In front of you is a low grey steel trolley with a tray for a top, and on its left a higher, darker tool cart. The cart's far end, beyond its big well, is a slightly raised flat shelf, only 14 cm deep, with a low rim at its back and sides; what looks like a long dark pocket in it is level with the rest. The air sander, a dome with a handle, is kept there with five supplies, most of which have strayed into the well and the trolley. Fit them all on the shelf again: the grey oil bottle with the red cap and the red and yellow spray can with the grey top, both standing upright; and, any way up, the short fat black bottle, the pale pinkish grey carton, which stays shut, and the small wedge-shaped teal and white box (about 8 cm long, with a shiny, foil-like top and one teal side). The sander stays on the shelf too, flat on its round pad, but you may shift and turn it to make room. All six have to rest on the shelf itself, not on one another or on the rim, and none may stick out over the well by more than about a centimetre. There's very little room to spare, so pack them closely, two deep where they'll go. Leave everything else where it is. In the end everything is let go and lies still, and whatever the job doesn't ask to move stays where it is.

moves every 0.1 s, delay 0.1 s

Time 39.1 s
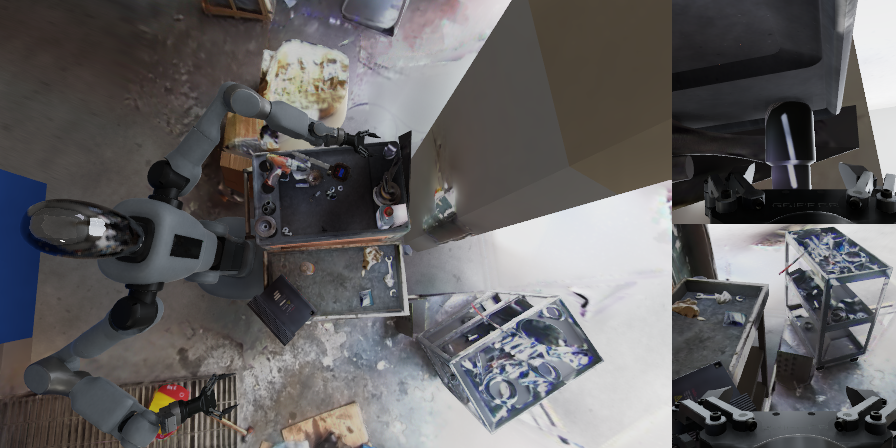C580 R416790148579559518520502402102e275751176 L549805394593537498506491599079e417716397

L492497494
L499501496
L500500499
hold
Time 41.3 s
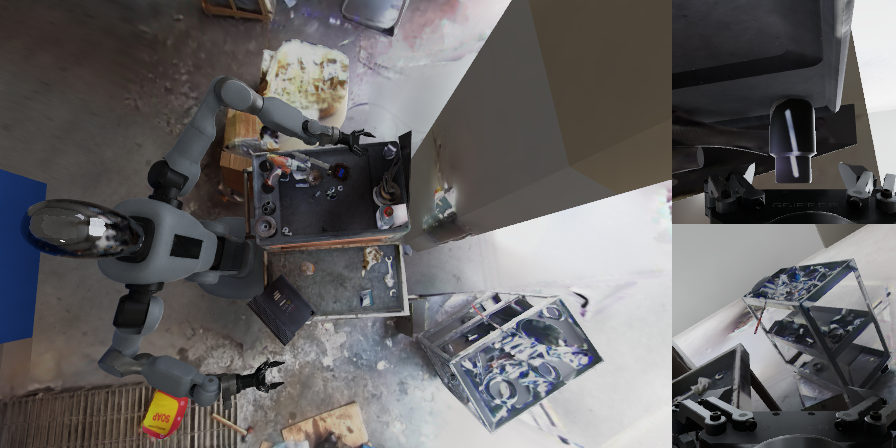C580 R459828155593535511490554416102e302794177 L547804393593537497506492600079e412715401

R559533554512499503500e549529498
R559530561510497504500e552525497
R557527566508496504500e554521497
R554524571506495505500e555517497
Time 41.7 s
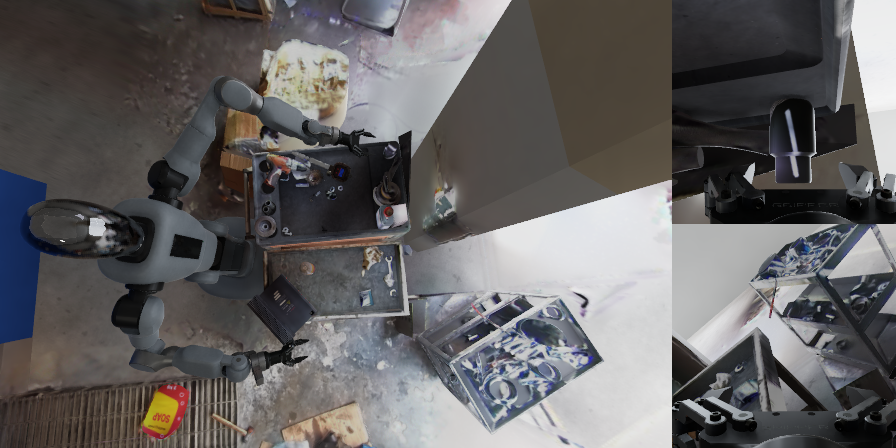C580 R479839175591537518489564424102e319804177 L547804393593537497506492600079e412715401

R551521573504494506500e558513497
R547517573501493507500e559508497
R541516570498492507500e559503496
R536514567496492507500e558498496
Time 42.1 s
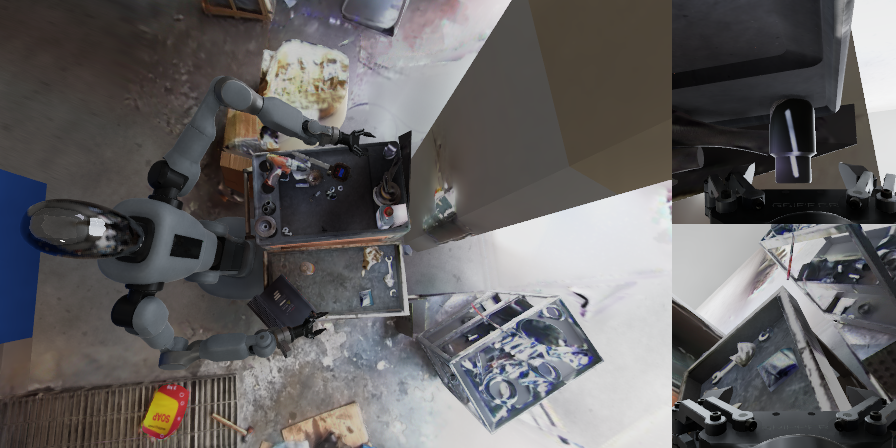C580 R498848203586545526489565425102e342808175 L547804393593537497506492600079e412715401

R531514560493493507500e557494497
R527512553491493506500e555490497
R522511544489493506500e553486497
R519511533487494505500e550483497
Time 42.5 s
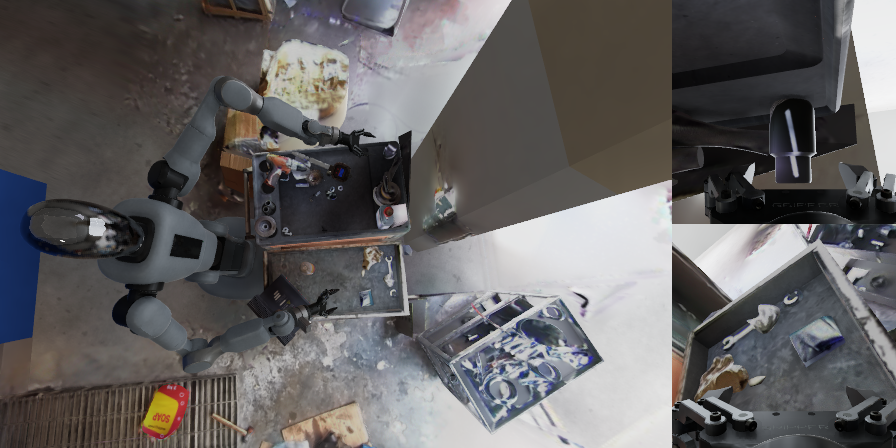C580 R510855228577558528490554417102e366804174 L547804393593537497506492600079e412715401

R518509524486495504500e547480497
R516508515485496504500e544479498
R515506506484497504500e540477499
R514504499484498503500e536477499
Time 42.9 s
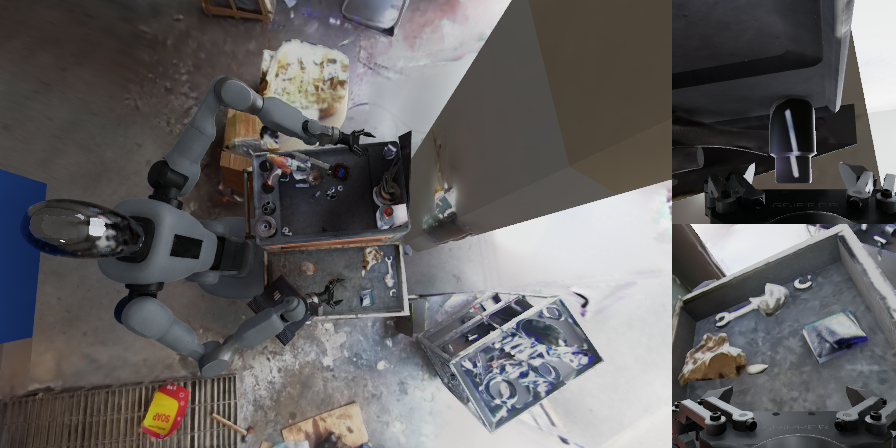C580 R516858233572567519492535407102e383797173 L547804393593537497506492600079e412715401

R513502493485499502500e532476498
R512500489486500501500e528477498
R512498486486500500500e524479499
R511497485488500500500e520481500
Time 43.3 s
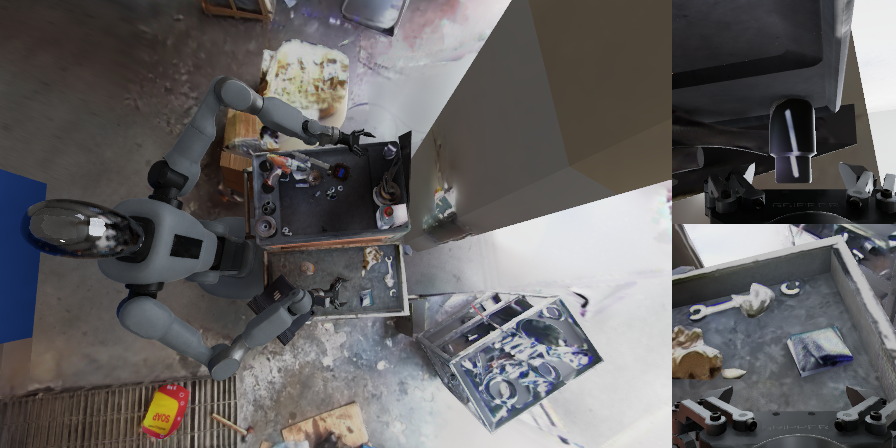C580 R520859229570571507492518402102e394789172 L547804393593537497506492600079e412715401

R509496486490500500500e516484500
R508495486492501500500e513487500
R506497491494501500500e509490500
R504498495496500500500e506494501
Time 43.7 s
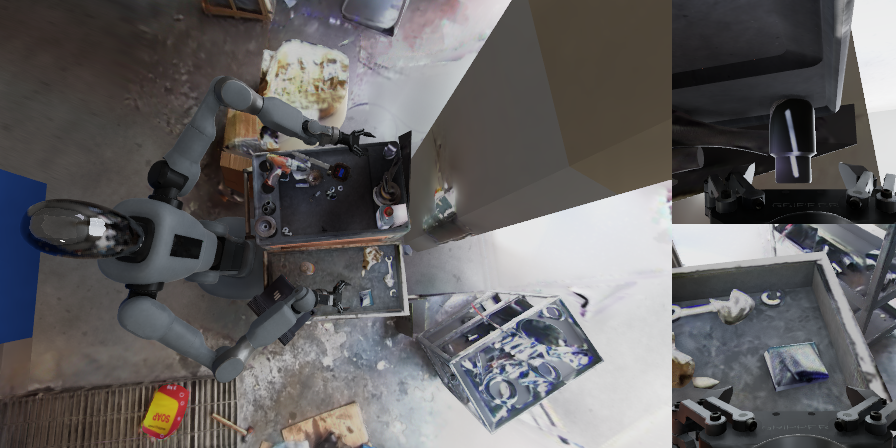C580 R523857223570571497491505401102e400783172 L547804393593537497506492600079e412715401

Re502498500
hold
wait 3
R504506501e503500503
R514519501e511499512
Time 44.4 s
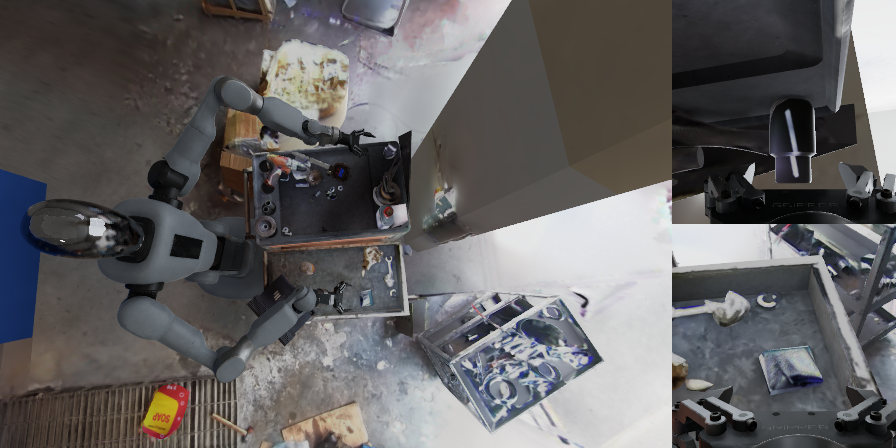C580 R524857222570571495491502400102e402782173 L547804393593537497506492600079e412715401

R525531500501500501500e520497521
R531533495e525495527
R532525489498501499500e523494526
R523514489e516495519
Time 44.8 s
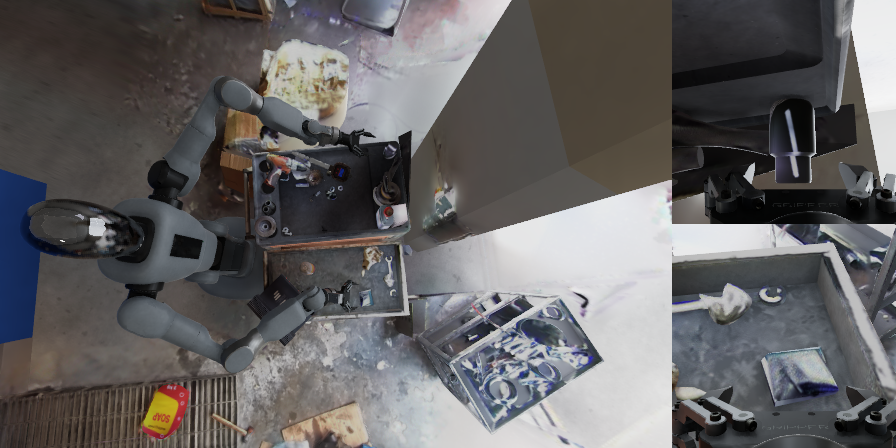C580 R534867223570572496492503400102e408781180 L547804393593537497506492600079e412715401

R510506493e507498509
R504501497
hold
hold
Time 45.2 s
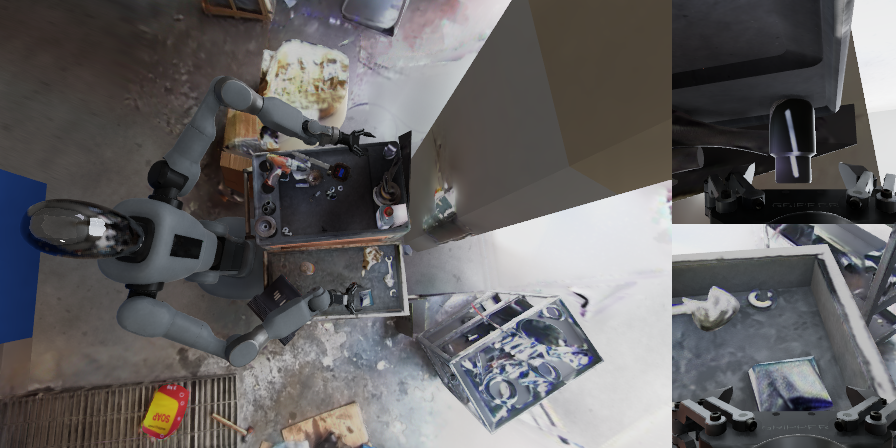C580 R538870220570571495491501400102e412780185 L547804393593537497506492600079e412715401

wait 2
R506505501501501500490
R512511501501502500490
R513513500500502500492
R512513498
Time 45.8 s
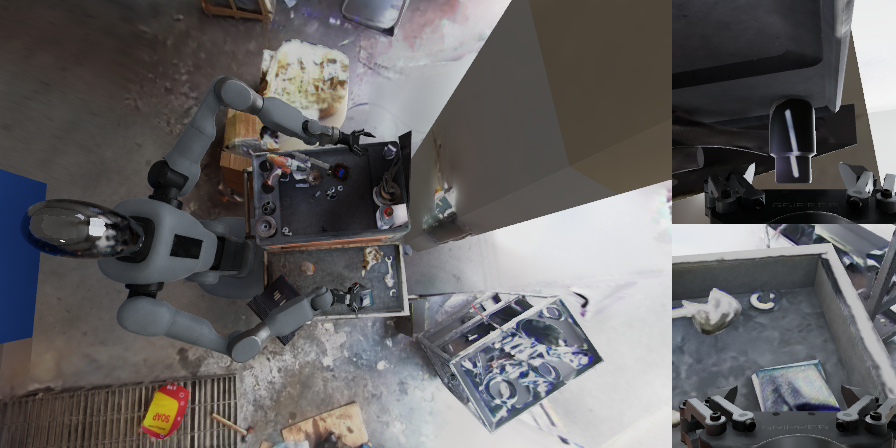C580 R541872221570571495490503401094e414780188 L547804393593537497506492600079e412715401

R509512496
R507510496
R504507497
R503505498
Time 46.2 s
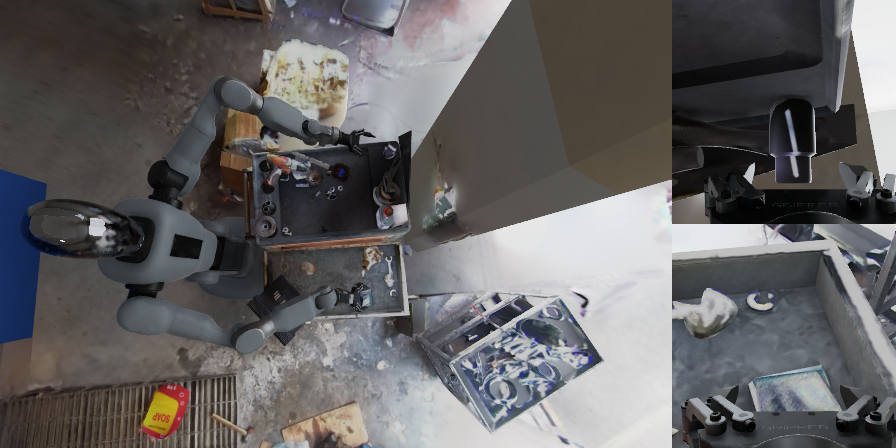C580 R545876221570571494489502401092e416781195 L547804393593537497506492600079e412715401

R501503499500500500460
R500502499500500500460
R500501500500500500460
R499501500500500500460
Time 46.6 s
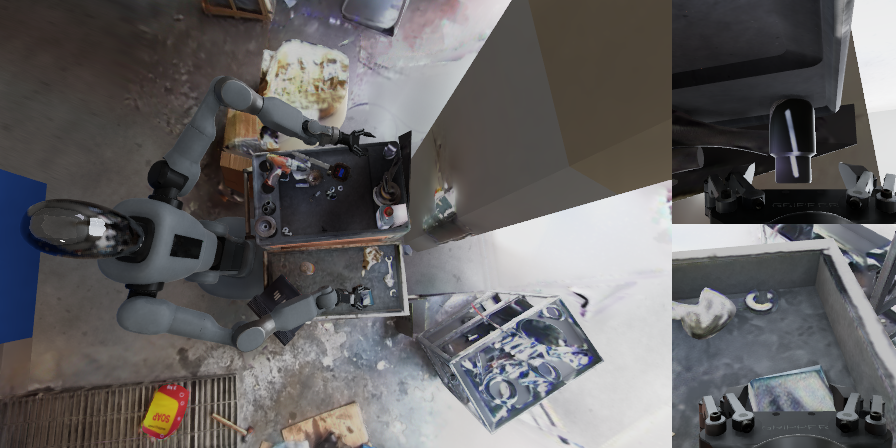C580 R545877221570571494489502401074e416781196 L547804393593537497506492600079e412715401

R499501500500500500460
R499501499500500500460
R495490498
R490479497
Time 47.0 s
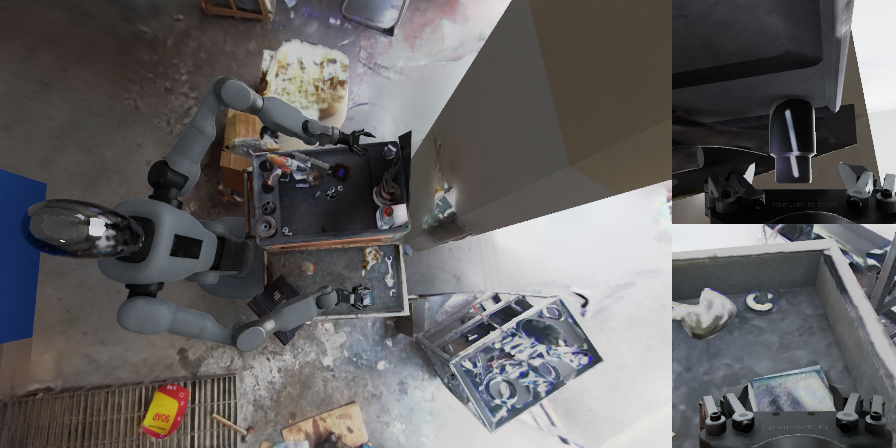C580 R545876221570571494489502401074e416781195 L547804393593537497506492600079e412715401

R490462501500497500490
R492449507501494499490
R495443512501492499490
R495444514501491499490
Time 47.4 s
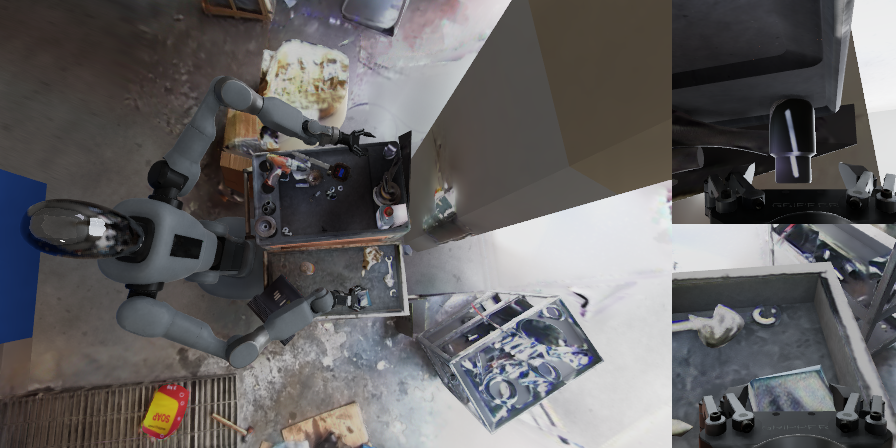C580 R541863221570572497494502400074e413776183 L547804393593537497506492600079e412715401

R497444516500491499490
R498444515500490499490
R499450515500490499490e503467483
R500455512501492499490e504466486
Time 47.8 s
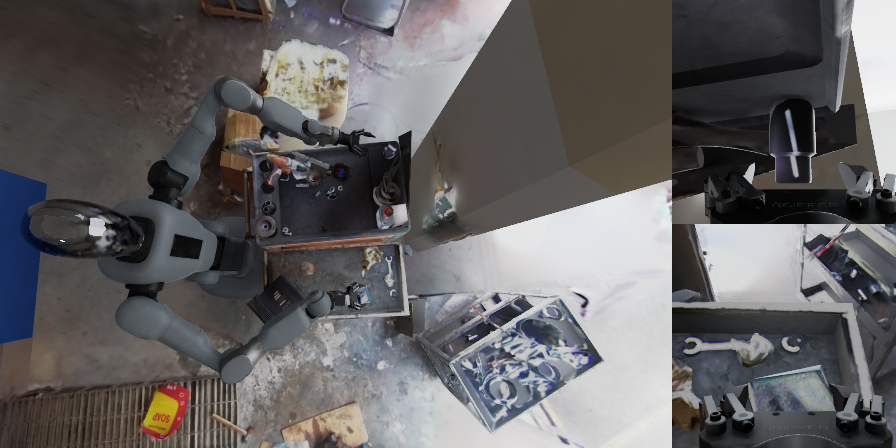C580 R539842227570571507507502400074e413767174 L547804393593537497506492600079e412715401

R500475506499495500490
R500491501
hold
hold
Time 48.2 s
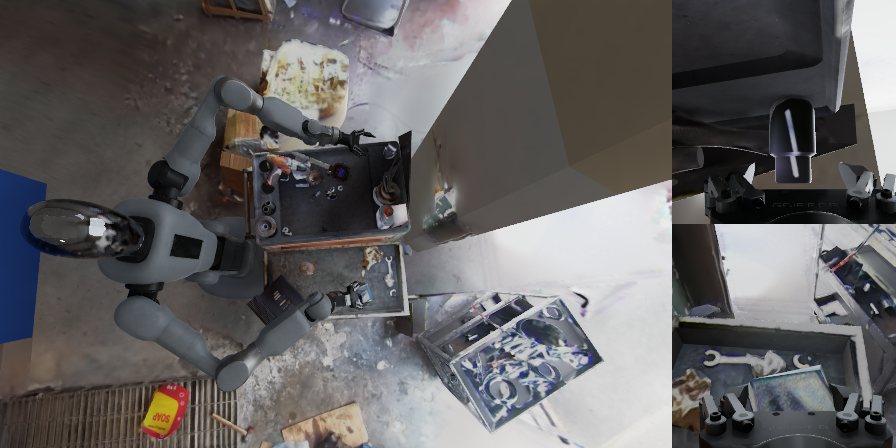C580 R540833229570571510513502401074e414758172 L547804393593537497506492600079e412715401

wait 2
R496491529501493498490e504495502
R480470601503475494490e515479512
R441452678503454492490e528459525
R449465632501466495490e521470521
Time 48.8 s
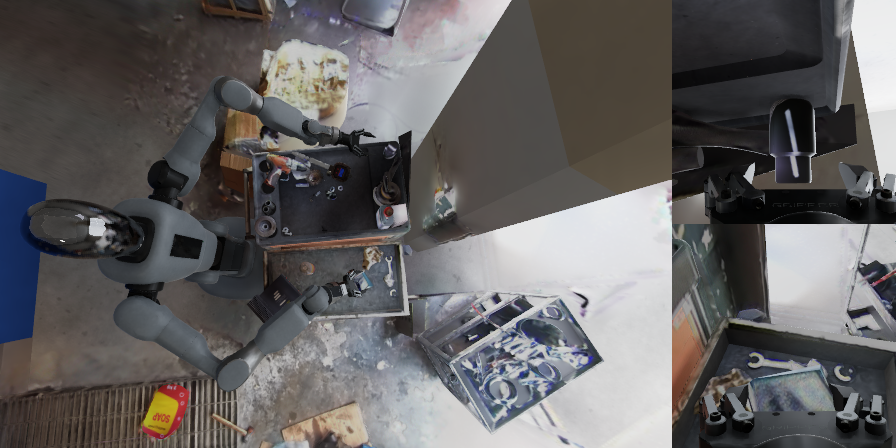C580 R534827255568568528535503407074e417754174 L547804393593537497506492600079e412715401

R413477626499461497490e520463524
R369493622496450499490e520448528
R394494594497463500490e516462525
R406508549495472501490e509468520
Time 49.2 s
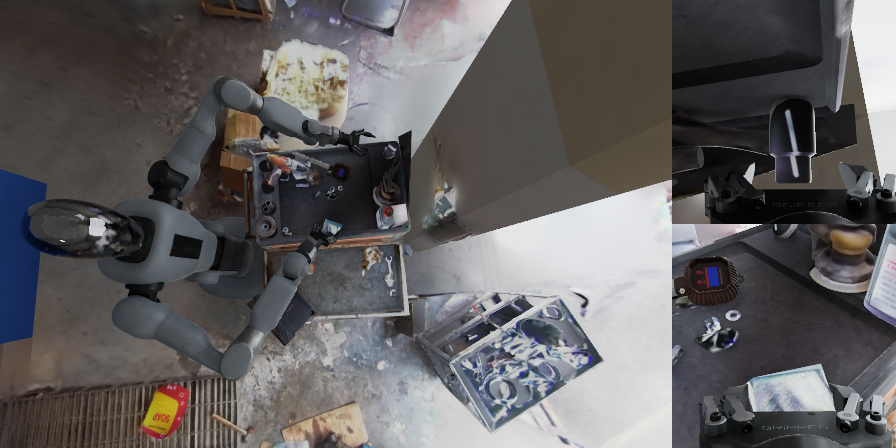C580 R496818309542566563582501443074e425738184 L547804393593537497506492600079e412715401

R426512525495478502490e505473514
R448506520497485502490e504484512
R490500503499497499490
R502499499
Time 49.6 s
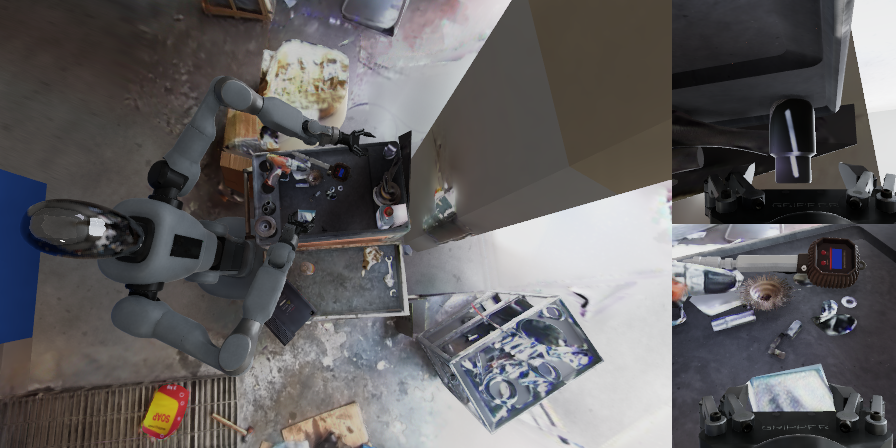C580 R472821320524570567594501465074e428730189 L547804393593537497506492600079e412715401

hold
R502499499
R502499499
hold
hold
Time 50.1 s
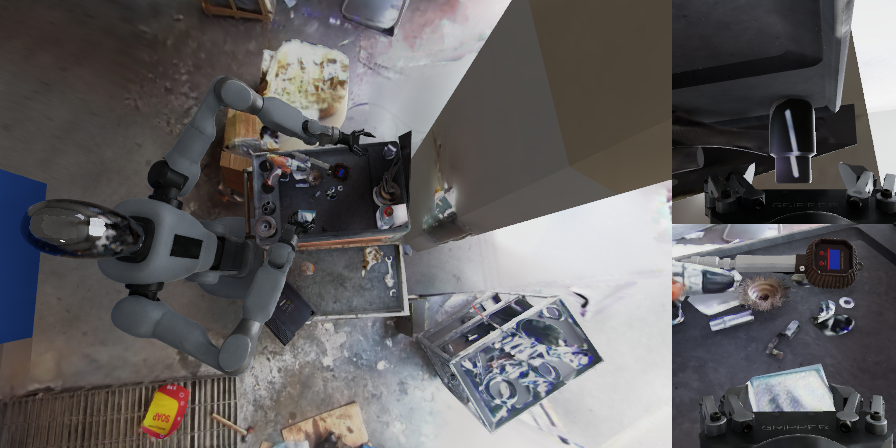C580 R472821320525570567594500465074e428730190 L547804393593537497506492600079e412715401

hold
R498510503498501501490
R496520506496503502490
R494524507496502503490
R496521504
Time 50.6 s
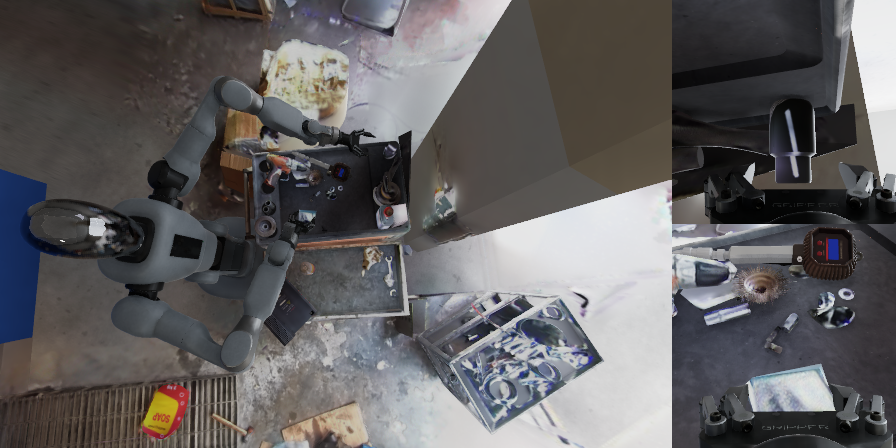C580 R471825321526572564593500463074e429731192 L547804393593537497506492600079e412715401

R500517500
R500515501
R499510502e500513500
R499507501e499512498
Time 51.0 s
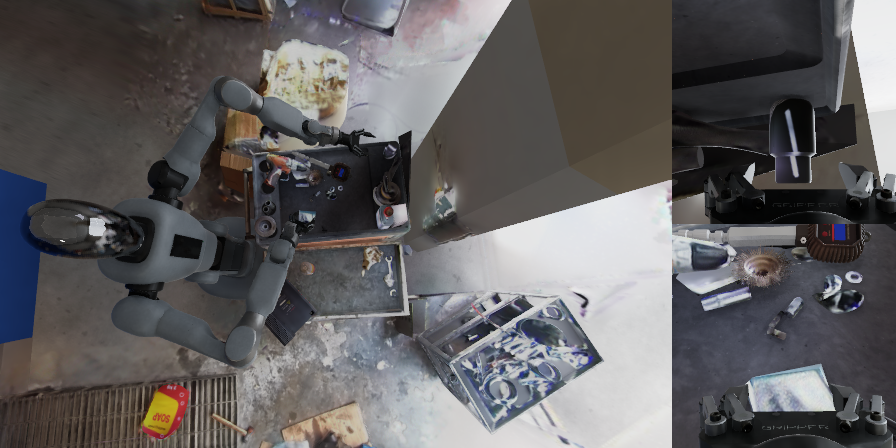C580 R471831321525573563593501462074e430735194 L547804393593537497506492600079e412715401

R499503501
R501502500
R501502500500500500525
R501502500500500500525
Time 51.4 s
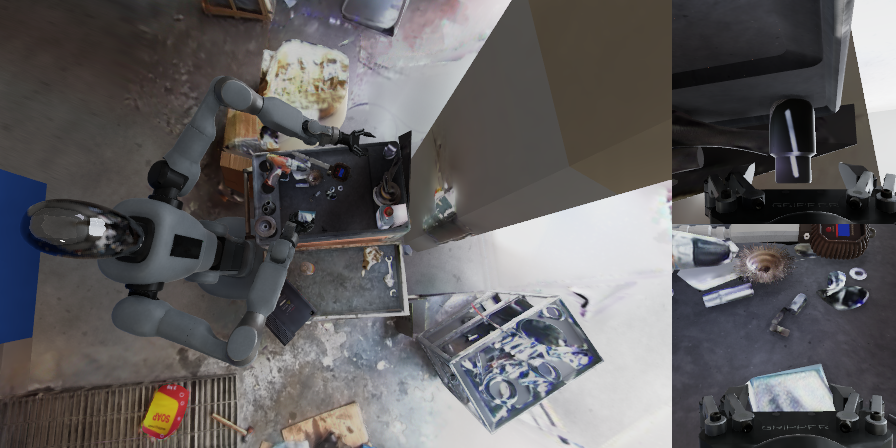C580 R471833321525573564593501463074e430737194 L547804393593537497506492600079e412715401

R501501500500500500522
R500501500500500500507
hold
hold
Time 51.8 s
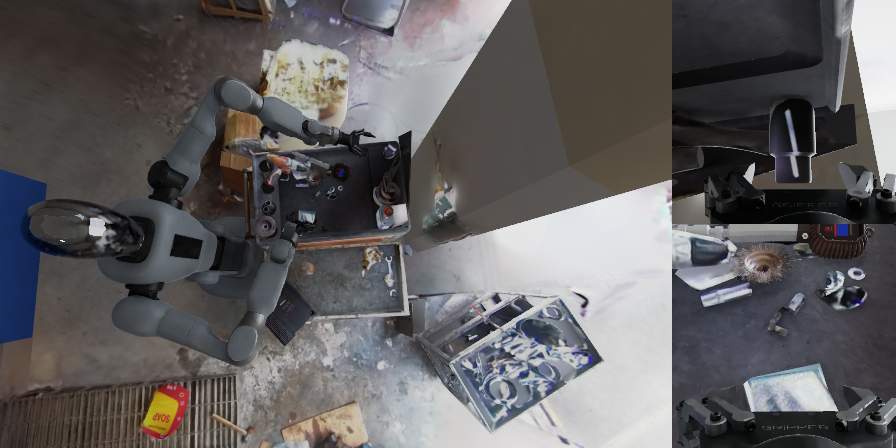C580 R471833321525573564593501463098e429737193 L547804393593537497506492600079e412715401

hold
R499490486
R498480473
R500469459
R498465454
R498463452
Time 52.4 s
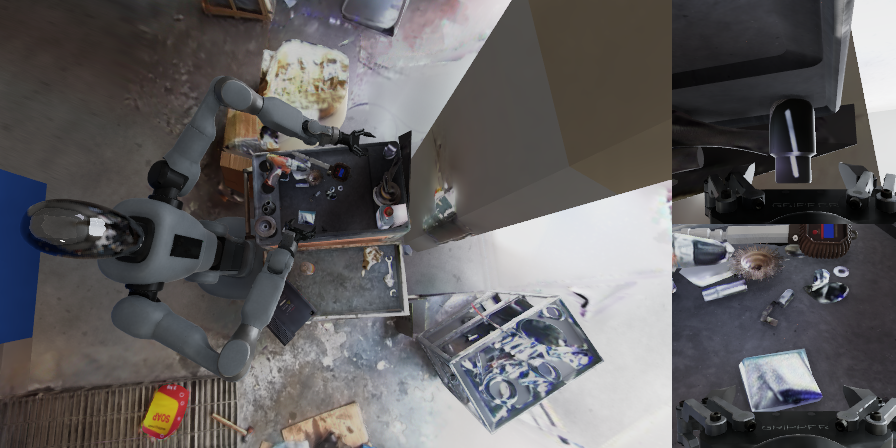C580 R471825309525573564593501463098e424730183 L547804393593537497506492600079e412715401

R497464452
R498464452e467464465
R499464451e465463468
R500463452
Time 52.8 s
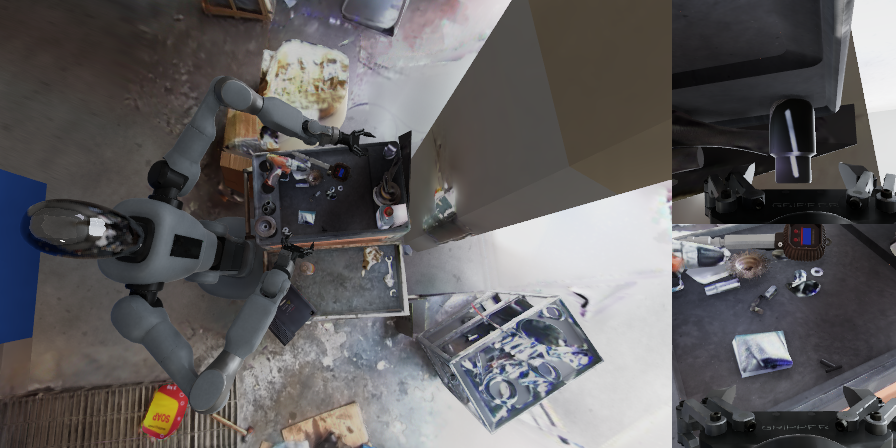C580 R470811290525573564593501463098e412719167 L547804393593537497506492600079e412715401

R500464451
R500464451
R500464451e458476477
R501464452e458476482
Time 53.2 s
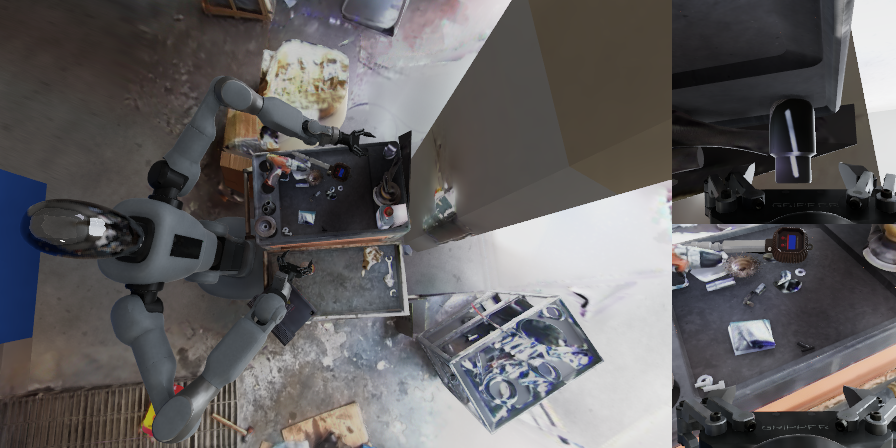C580 R469796271524573564593501463098e396710155 L547804393593537497506492600079e412715401

R502463452
R503463451
R504463450
R505463451e466489491
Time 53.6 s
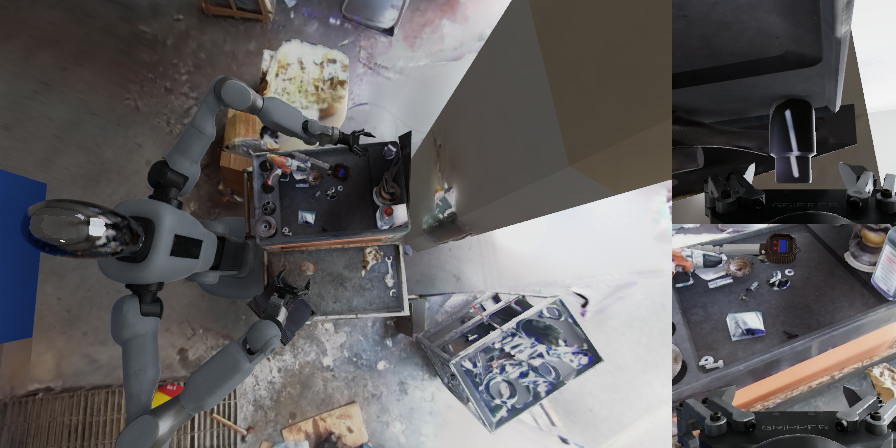C580 R469781249524573564593501464098e379703148 L547804393593537497506492600079e412715401

R506463451e469487494
R507466454
R507468457
R505481476
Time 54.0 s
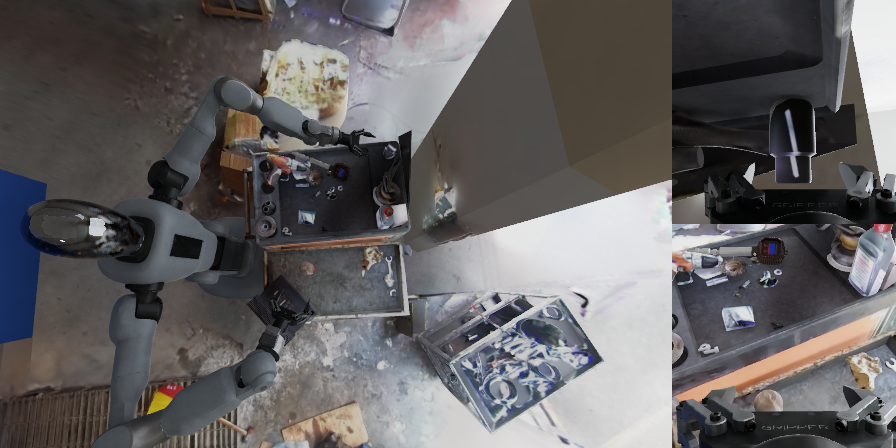C580 R470769233524573564593501464098e370700146 L547804393593537497506492600079e412715401

R504492491
hold
hold
L499500490501503500500e501499499
L497499464502512501500e501496498
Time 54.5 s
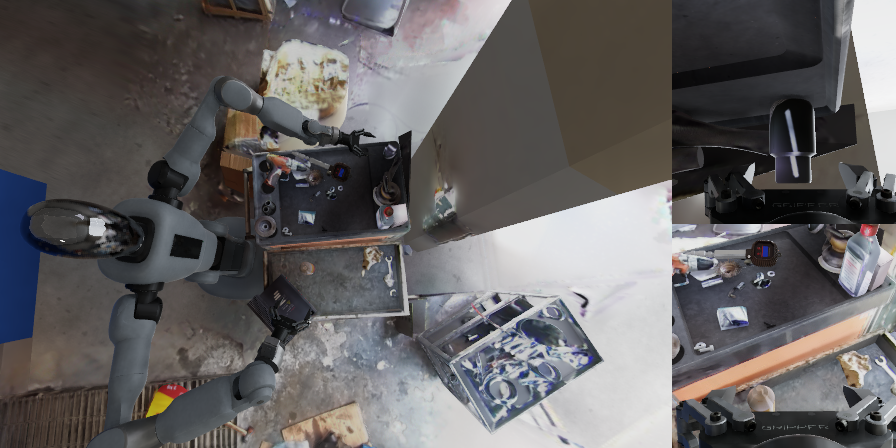C580 R471766229525573564593501462098e368700145 L547804393593537497507492599079e412714400

L489498430504524503500e501491497
L475499405506534505500e500486495
L455505392508541507500e500484494
L432512393510545509500e499482494
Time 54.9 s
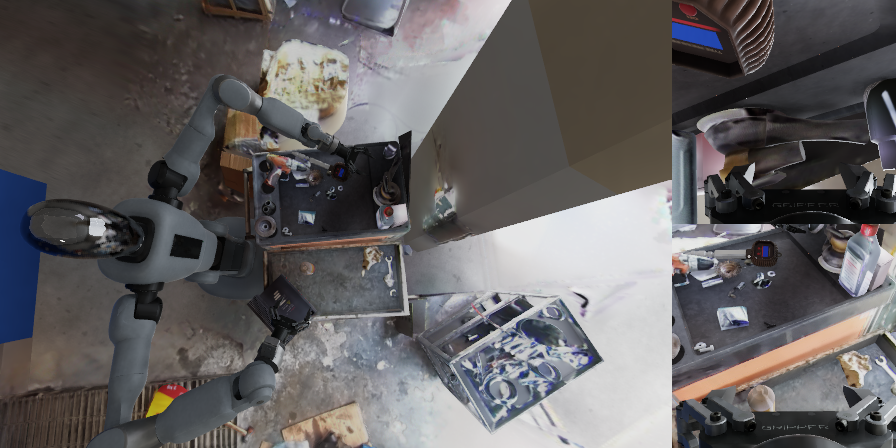C580 R471766229525573564593501462098e368700145 L539804362583543465545486588079e412710399

L411517405512547511500e498480493
L397521428514546513500e497479493
L393522455515543514500e496480494
L399520480515537513500e495482494
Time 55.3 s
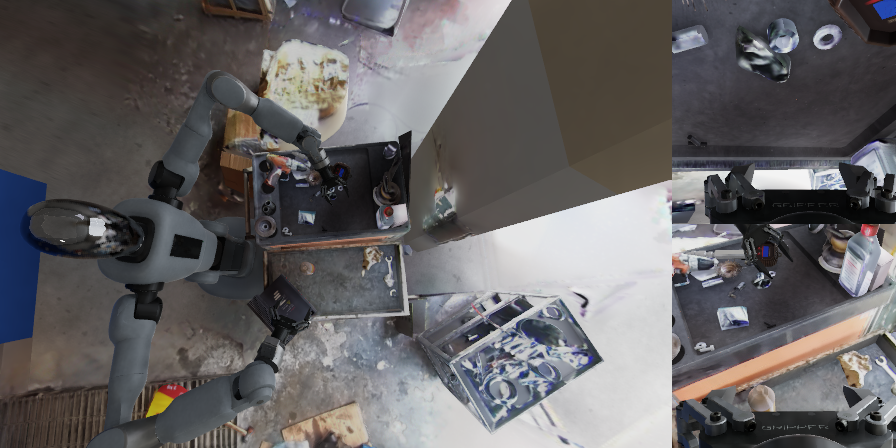C580 R471765229525573564593501463098e368700145 L502812327537564433592486537079e411702396

L414516498514530512500e495484495
L434511506512522510500e496488496
L462506507507513505500e497493498
L485502503503505502500e499498499
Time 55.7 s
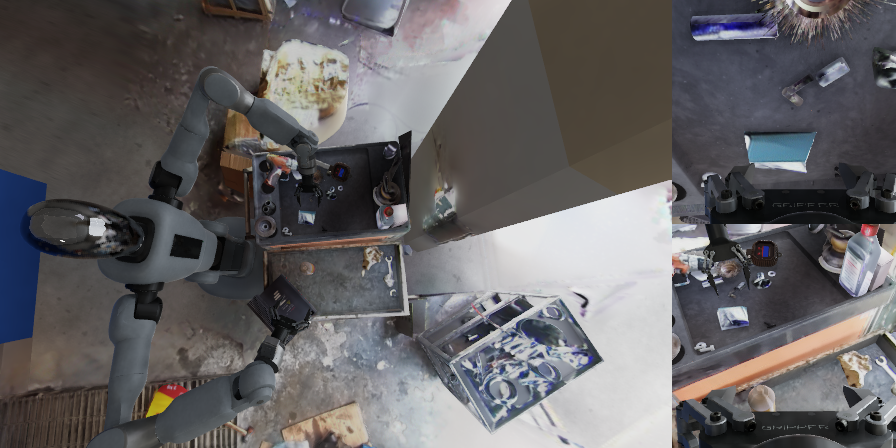C580 R471765229525573564593501463098e368700145 L469818326499580440600498495079e410697394

L496501501
hold
hold
hold
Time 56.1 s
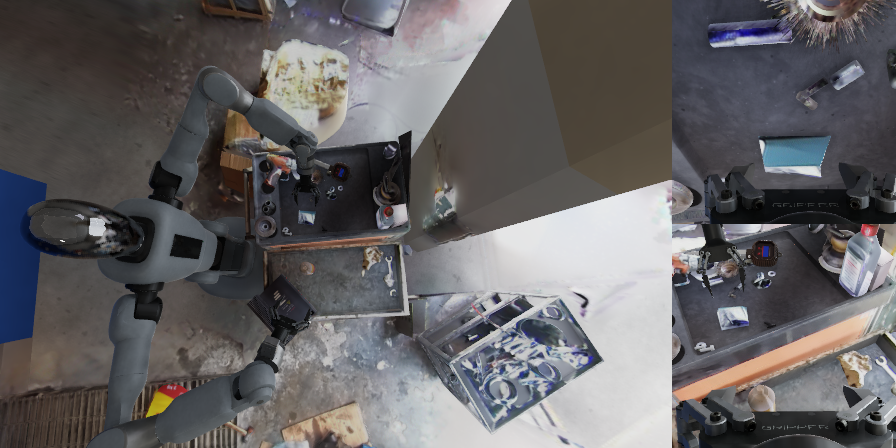C580 R471766229525573564593501463098e368700145 L468819326498580440600499494079e409696394

L500499499500500500522
L500499500500500500522
L500500500500500500517
L500500500500500500505
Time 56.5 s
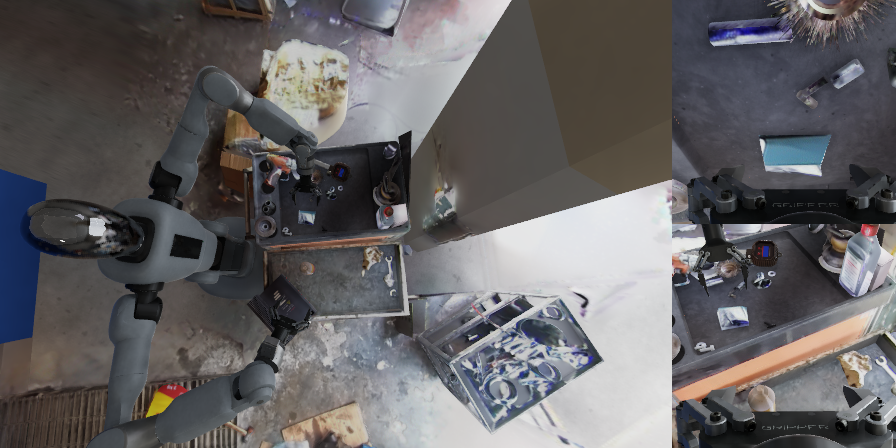C580 R471766229525573564593501463098e368700145 L468819326498580440600499494101e409696394

hold
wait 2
L499508493
L498516486
L496519484
